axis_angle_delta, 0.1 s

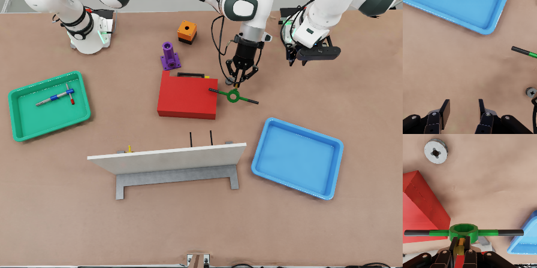R 312 169 131, 61 -19 -77, 28 96 -2, 15. L 292 378 245, 0 -1 -100, 1 -100 1, 44. Camera 850 35 1043, -33 -1 -94, 0 100 -1

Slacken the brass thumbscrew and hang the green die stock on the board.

right position: 3.5 0.4 0.9; rotation: 0.16 0.82 0.55 2.8; gripper: 0.0
left position: 0.0 0.0 0.0; rotation: 0.85 -0.49 0.18 0.1; gripper: 4.4
